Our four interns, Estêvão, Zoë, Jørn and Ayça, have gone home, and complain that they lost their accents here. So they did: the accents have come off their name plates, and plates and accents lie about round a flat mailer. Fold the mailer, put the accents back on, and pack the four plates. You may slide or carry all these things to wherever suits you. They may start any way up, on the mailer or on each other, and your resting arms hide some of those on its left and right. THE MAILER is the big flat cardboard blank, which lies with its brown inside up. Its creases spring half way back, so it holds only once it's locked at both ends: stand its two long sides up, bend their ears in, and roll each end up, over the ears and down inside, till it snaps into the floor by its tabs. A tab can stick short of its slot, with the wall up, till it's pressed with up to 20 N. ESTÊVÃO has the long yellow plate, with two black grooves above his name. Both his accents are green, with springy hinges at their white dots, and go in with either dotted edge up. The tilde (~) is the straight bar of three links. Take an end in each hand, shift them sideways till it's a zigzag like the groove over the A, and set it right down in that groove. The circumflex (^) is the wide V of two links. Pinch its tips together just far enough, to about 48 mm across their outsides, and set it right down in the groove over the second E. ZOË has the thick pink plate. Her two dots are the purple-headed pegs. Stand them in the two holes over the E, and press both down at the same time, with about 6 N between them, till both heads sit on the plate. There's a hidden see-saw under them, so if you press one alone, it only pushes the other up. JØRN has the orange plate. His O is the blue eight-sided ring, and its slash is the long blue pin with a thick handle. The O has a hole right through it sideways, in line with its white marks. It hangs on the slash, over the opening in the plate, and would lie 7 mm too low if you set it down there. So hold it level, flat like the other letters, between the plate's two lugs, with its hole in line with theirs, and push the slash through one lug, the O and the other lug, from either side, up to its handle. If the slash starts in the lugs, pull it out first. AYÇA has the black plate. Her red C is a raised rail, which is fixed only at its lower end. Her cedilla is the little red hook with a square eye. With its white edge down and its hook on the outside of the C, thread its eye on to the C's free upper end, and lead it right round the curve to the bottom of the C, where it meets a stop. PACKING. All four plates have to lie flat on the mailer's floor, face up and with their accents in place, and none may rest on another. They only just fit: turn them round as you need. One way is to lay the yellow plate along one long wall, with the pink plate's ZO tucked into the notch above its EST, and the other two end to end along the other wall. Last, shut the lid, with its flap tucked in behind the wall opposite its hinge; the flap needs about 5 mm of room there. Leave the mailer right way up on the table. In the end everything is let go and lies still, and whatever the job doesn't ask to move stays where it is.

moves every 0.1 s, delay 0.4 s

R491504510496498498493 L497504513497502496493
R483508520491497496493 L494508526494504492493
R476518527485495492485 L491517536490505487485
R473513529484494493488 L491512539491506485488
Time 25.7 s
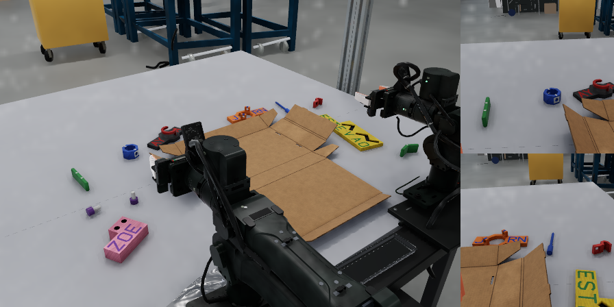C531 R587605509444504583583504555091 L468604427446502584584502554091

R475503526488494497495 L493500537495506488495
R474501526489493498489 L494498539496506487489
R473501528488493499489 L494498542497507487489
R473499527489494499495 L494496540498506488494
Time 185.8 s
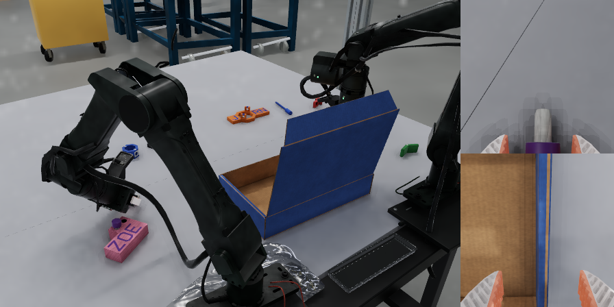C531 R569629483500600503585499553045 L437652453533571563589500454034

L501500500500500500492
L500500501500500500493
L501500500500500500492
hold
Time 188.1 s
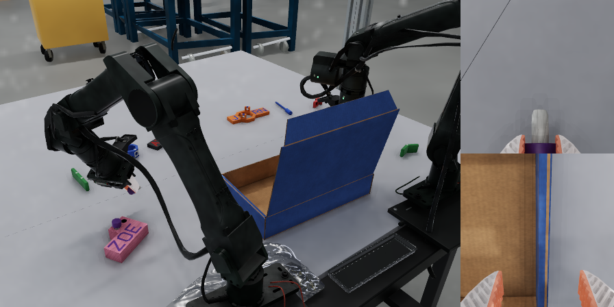C531 R569629483500600503585499553045 L440640448534589530588480458018

L487497481473499514490
L487496481473500515490
L486495481474501516490
L485492482475501519490
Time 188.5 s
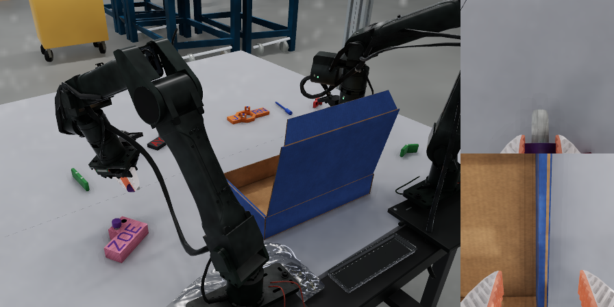C531 R569629483500600503585499553045 L440637444529595508590476462018

L484491483476502520490
L484489483477503521490
L483489484478504522490
L483489484478505523490
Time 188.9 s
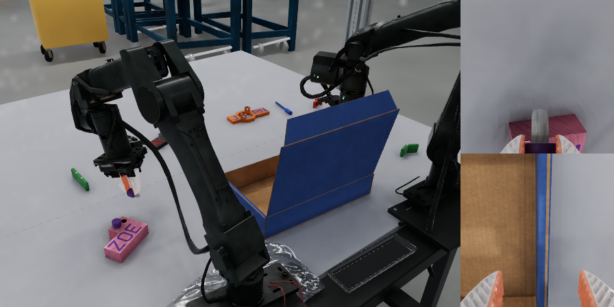C531 R569629483500600503585499553045 L441637439519596478591474468018

L483488484478506523490
L484493484480506523490
L485497484482506521490
L486499485485506518490
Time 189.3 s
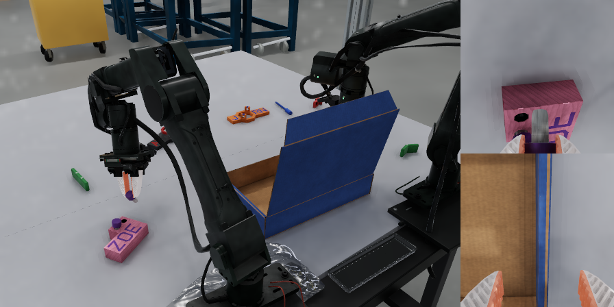C531 R569629483500600503585499553045 L441636435505591459593480469018

L486501489488505516490
L487502491490504514490
L489503492491504512490
L490502493493504510490
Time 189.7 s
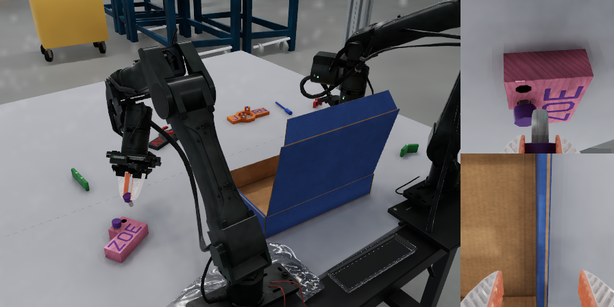C531 R569629483500600503585499553045 L441636432488581443593490465018

L491499495495503508490
L491497496496502506490
L492496498497502505490
L492496498497502505490
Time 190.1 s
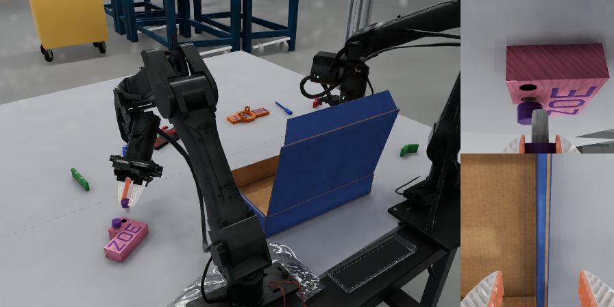C531 R569629483500600503585499553045 L440638430478575437593496463018

L493497498497502504490
L493497498497502504490
L493497498498502504490
L493497498498502504490
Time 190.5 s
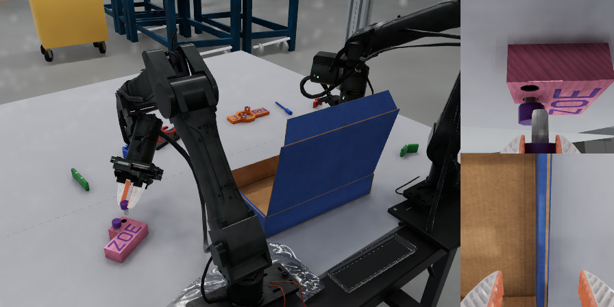C531 R569629483500600503585499553045 L439638429476573436593498462018

L493496498497502504490
L493496498497502504490
L493496498498502504490
L493496498498502504490
L493496498498502504490
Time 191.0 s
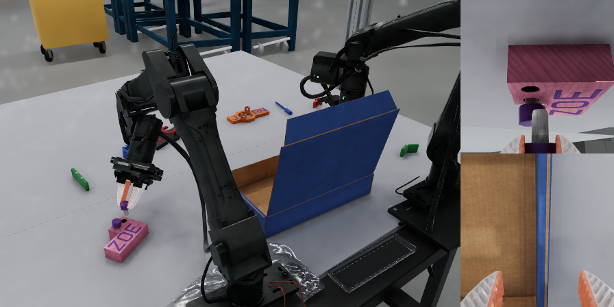C531 R569629483500600503585499553045 L439639429476573436593498462018

L493495499498502504490
L493495499498502504490
L494496499498501503490
L495496499498501503490
L495496499498501503490
L495497499499501503490
L495499499
